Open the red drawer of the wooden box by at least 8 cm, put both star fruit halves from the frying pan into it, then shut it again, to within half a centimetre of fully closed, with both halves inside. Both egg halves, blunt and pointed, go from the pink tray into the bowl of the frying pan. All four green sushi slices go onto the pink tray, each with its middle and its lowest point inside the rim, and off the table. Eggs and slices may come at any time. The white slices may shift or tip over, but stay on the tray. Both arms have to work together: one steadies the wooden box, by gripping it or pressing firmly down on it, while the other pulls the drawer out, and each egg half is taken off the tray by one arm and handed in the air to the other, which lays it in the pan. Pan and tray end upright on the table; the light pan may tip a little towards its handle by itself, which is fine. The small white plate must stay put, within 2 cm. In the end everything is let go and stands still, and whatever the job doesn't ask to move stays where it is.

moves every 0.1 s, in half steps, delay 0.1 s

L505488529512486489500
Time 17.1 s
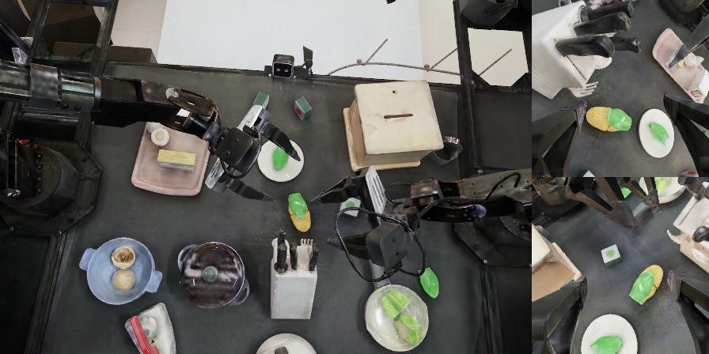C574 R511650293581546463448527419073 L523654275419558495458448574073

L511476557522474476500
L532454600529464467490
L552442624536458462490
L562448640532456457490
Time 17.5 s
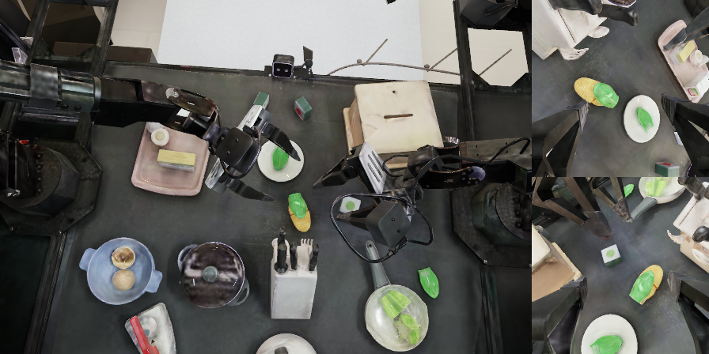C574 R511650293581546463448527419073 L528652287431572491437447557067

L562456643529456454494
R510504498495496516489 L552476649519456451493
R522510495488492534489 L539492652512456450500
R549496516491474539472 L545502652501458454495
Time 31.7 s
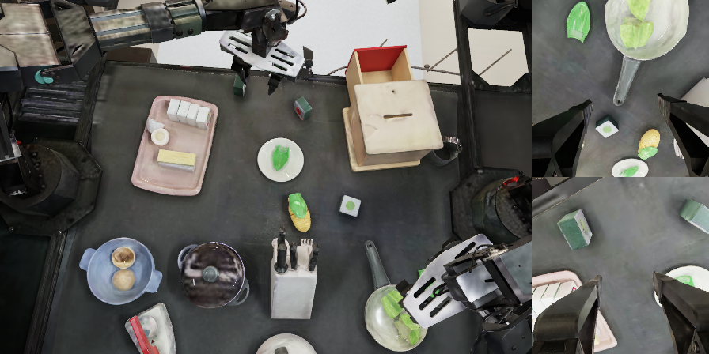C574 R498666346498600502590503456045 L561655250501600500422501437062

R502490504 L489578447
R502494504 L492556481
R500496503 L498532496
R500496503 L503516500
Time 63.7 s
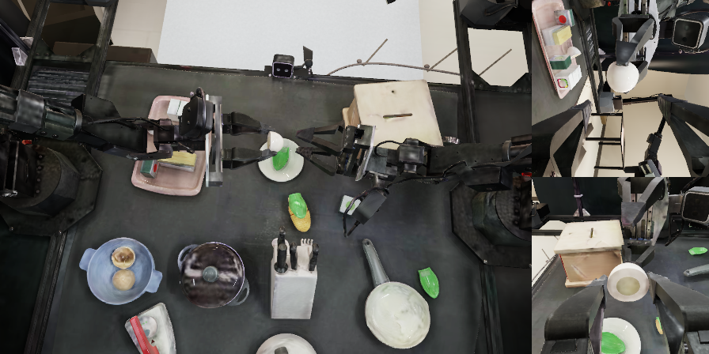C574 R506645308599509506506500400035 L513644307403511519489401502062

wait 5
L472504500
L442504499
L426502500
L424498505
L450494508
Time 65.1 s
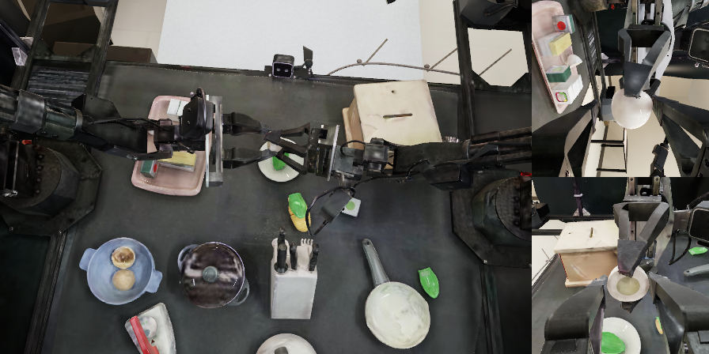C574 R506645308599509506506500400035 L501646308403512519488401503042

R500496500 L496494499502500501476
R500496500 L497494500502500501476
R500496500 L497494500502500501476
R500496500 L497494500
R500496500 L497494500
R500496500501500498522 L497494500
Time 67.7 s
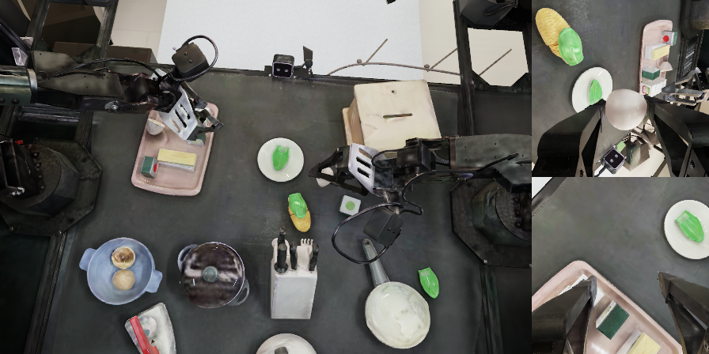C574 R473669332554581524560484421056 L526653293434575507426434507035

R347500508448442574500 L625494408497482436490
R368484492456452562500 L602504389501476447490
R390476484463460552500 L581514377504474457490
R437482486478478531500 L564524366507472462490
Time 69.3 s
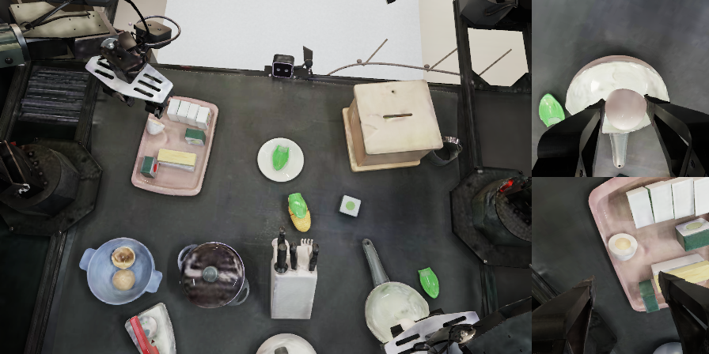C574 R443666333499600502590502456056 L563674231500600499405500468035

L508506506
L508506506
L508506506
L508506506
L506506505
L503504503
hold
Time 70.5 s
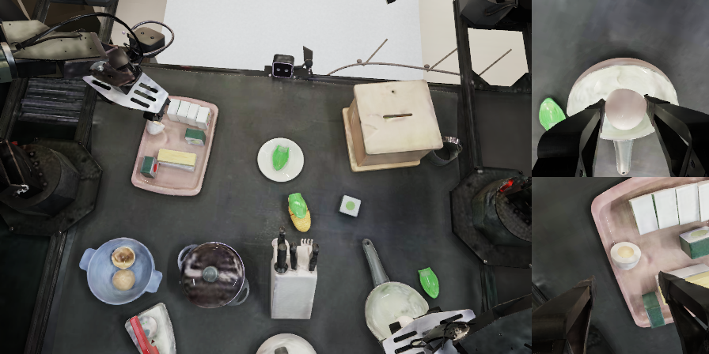C574 R442671333507598516590501455056 L564678232502600499405501468035

R494590498523512490500 L498550506
R499580502510510498500 L498540506
R495552503502506501500 L498524506
R490528500 L496510505
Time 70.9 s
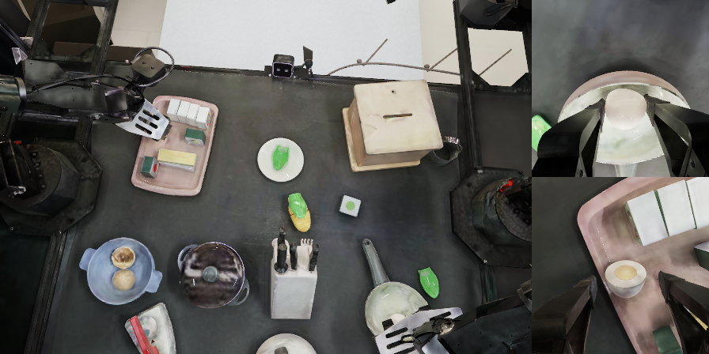C574 R443685333516594529587500450056 L564687232502600499405501468035

R487514497499502504460 L499504504500498500517
R488510496499502504460 L497500503500500500517
R491510492497502503471 L499500504500500500513
R492510491497502503475 L497500503
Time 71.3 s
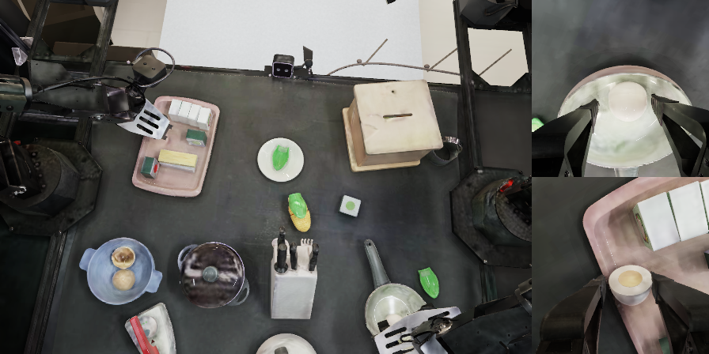C574 R442686334516594529587501451039 L564687232502600499405501468050

R492510491497502503476 L496500505
R492510491497502503476 L496500505
R492510491 L496500505
R492510491 L496500505
R492510491 L496500505
R493508492 L496466505
R493508492 L496432505
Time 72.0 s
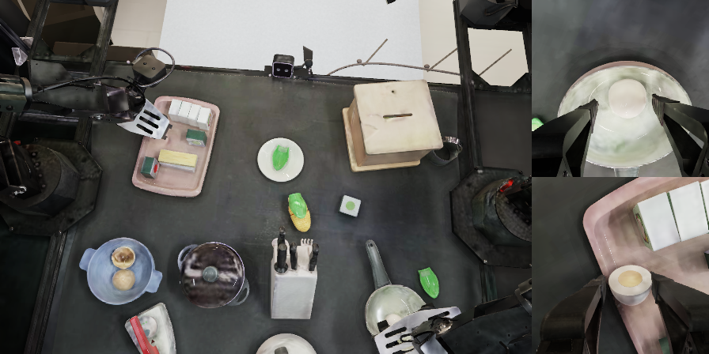C574 R442686334516594529587501451039 L564687232502600500405502468050

R493478492 L488384518
R493448492 L477354535
R518408487498514496479 L464362574497508513500
R552380480499526489479 L454382605497516523500
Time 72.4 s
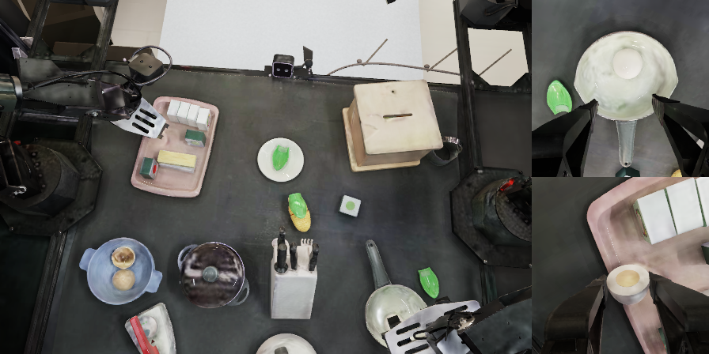C574 R441681333514595527586501449035 L563669237503600500405502468050

R586382469498540478479 L444416630495526535506
R610392462498550470490 L445442645493532541506
R633420466508552458490 L443458651493534543500
R646444468519550448490 L444462653493536543500
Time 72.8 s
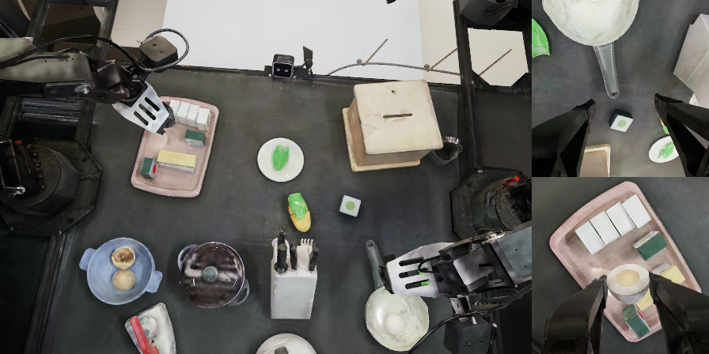C574 R456663328532592520570491429035 L554655259482598497403482483056

R655456463529548436490 L423472641496534553500
R658458457535546428490 L403484630497532562500
R643450440540546422490 L378490610501526575505
R629440426542546419490 L365490597504524585505
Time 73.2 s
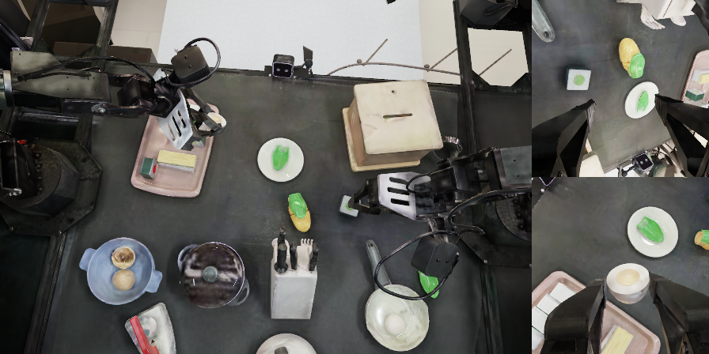C574 R483656321570569518540483410035 L539651284450587501413450503057

R600418408547542412490 L380478583509518592500
R575402401544534407490 L399466575512516594500
R554448451528522433490 L435450565511514591500
R545498505516512461490 L461442551514508588500
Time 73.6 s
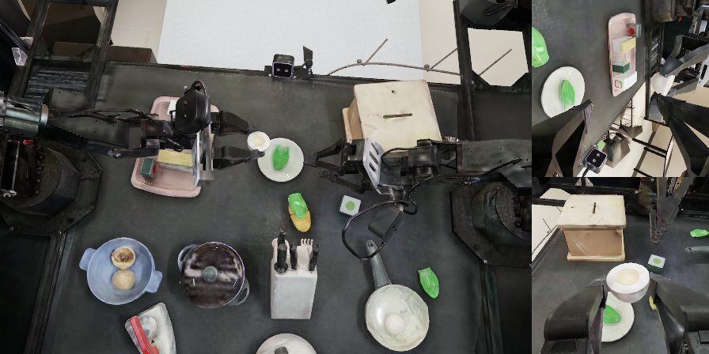C574 R501644306598521508509496400035 L519647299413548514453412507060

R523516529505502484490 L474472533511506563500
R511502519501500493490 L477506520507504539500
R504490501 L486514512503502518500
R503488500 L495506506501502508500
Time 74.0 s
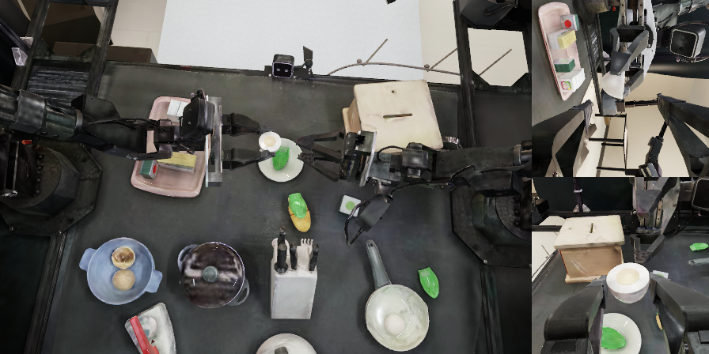C574 R505646308599511506506500400035 L513643304403514518486401502060

R503488500 L501502506
R503486500
R504486501
R504486501
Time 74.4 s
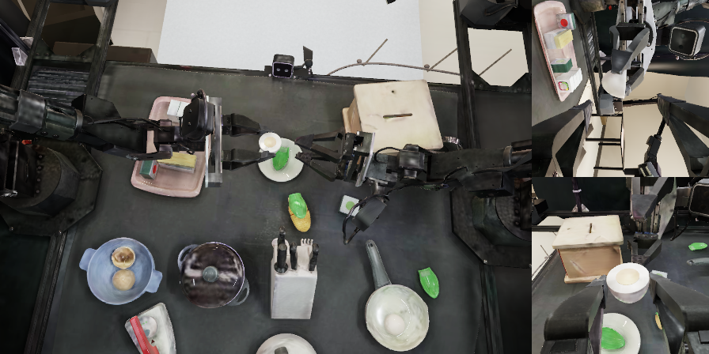C574 R505646308599511505505500400035 L513644305403512519488401502060

R504486501
R502488501
R502488501
R502488501
R502488501
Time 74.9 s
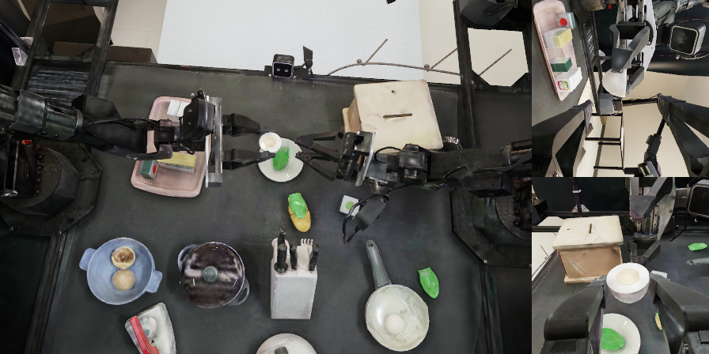C574 R505646308599511505505500400035 L513644305403512519489401502060

R502488501
R503488503
R503488503 L481508505
R502490501 L464518510
R500492503 L445516515
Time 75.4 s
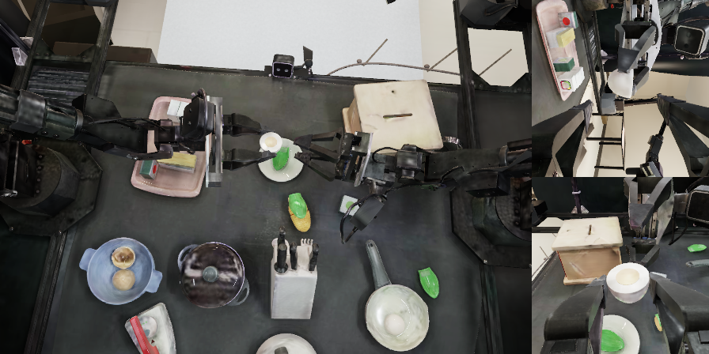C574 R506646308599510505505499400035 L512646305403513520488401502060

R500492503 L436508515
R500492503 L439500512
R502492501 L444496512
R502492501 L464494507
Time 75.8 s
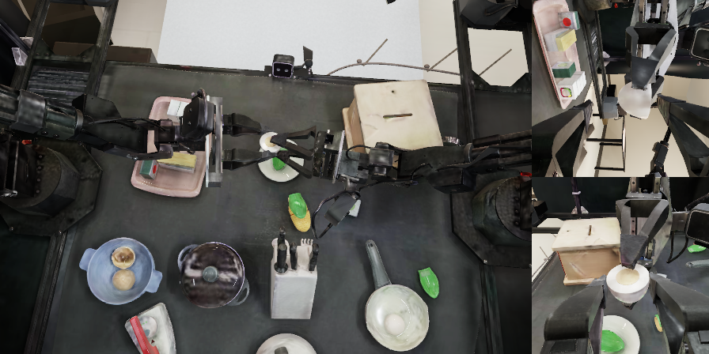C574 R506646308599510505505499400035 L502649308403513520487401502060

R500492503 L482490503
R500492503 L492488501499500502460
R500492503 L494488501500500503460
R500492503 L493488502500500503464
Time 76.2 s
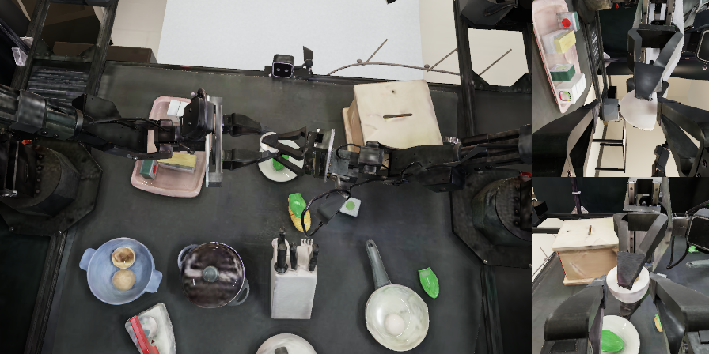C574 R506646308599511505505499400035 L499648308403511520489401501028

R502490501 L497500500498500499482
R502490501 L497502500498500499484
R500492500 L497502500498500499484
R500492500 L497502500498500499484
R502490501
R502490501
R500492500503500497522
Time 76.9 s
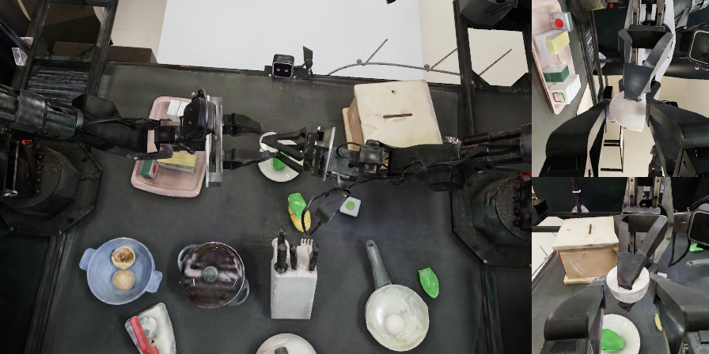C574 R506646308599511505505499400035 L499648309403511520489401502027

R500492500503500497522
R501492498500500497516 L497498497
L497490500
L498490499
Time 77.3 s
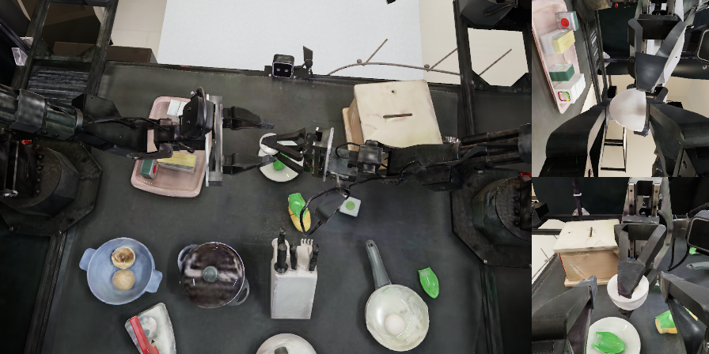C574 R506645308599509505505499400055 L499649309403513520487401502027

L497490497
L497490500
L498490499
L498490499
R474498497 L498490499
R450494496 L498490499
R438512463498508519500 L525488492500498497490
R440528431494516536500 L552486483499498492490
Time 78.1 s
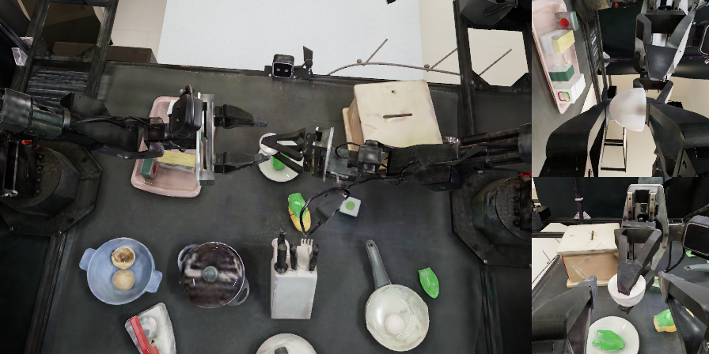C574 R501643307600508505505499400055 L500649309403513520487401503027

R452540390493524556500 L563506466494496457490
R460544371493528566500 L556528455490494433490
R477530410494520546500 L542530457491492441490
R461518415498520547500 L559514450492492440490
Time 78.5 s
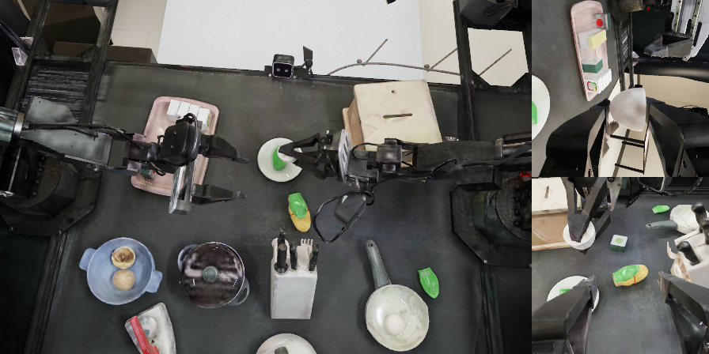C574 R493647290592537491493495400055 L509651304409538517462408506027

R469510452501510531500 L549502465495492458490
R452508423500518541500 L572500455494490444490
R467508448501512531500 L552498464494492459490
R438500427503516541496 L582494446490488448490
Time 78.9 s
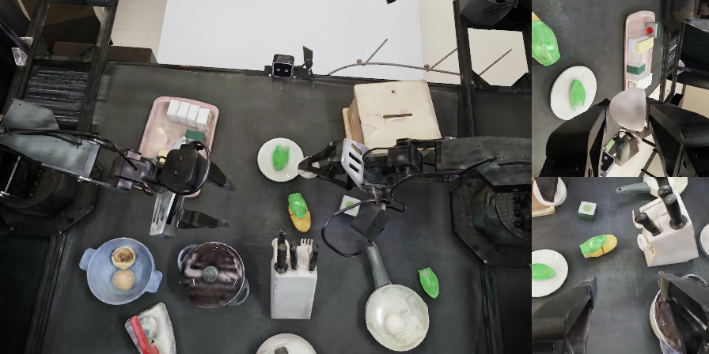C574 R486649279580557484486492401055 L519654298425565512435424508027

R414494413506518551500 L611486432492484440490
R402494383512518556495 L630488409495478432490
R408496372516512551500 L627492397500474436490
R454510363517500537500 L602510377504468444490
